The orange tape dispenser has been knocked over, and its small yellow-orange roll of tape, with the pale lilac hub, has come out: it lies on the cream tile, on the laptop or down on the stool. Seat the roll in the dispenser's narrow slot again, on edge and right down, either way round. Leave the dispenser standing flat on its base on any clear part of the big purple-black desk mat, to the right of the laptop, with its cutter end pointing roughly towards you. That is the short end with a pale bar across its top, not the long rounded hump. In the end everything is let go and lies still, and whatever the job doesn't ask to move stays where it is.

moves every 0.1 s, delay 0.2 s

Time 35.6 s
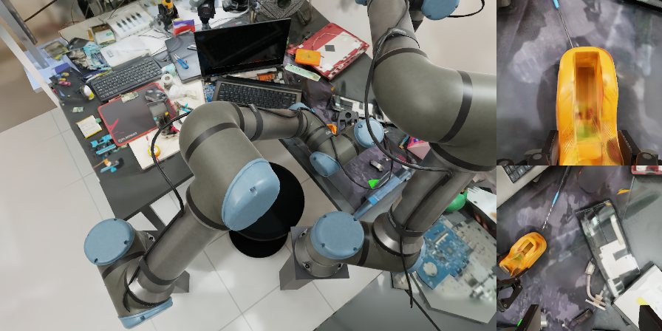C563 R602687432489598486566518573087 L573741391498591542600500504056

L500500500500500500532
L500500500500500500531
L500500500500500500523
L500490495500500500510
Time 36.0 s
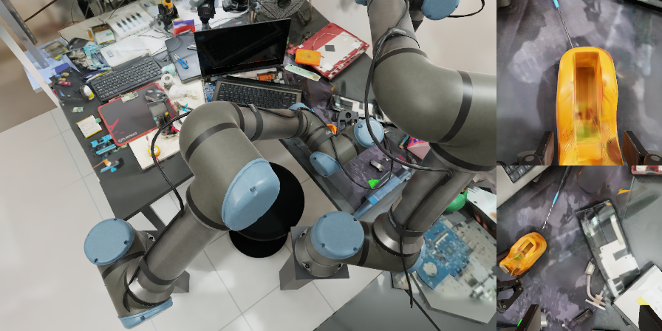C563 R602687432489598486566518573087 L573741391498591542600500504071

L501480491
L499463483500501500500
L496453479500502500500
L476450480499510504500
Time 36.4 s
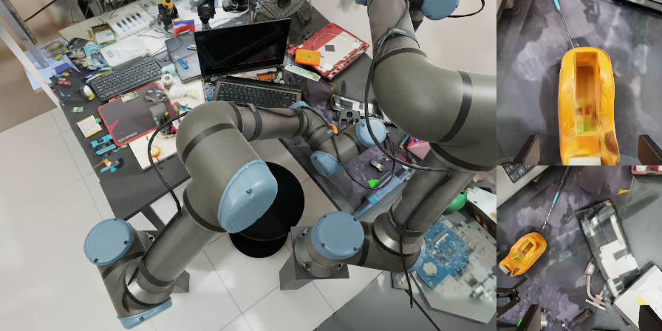C563 R602687432489598486566518573087 L573737389498591542600501504086

L459454483497517507500
L440464489495525510500
L435470493494527511500
L431476496494528512500
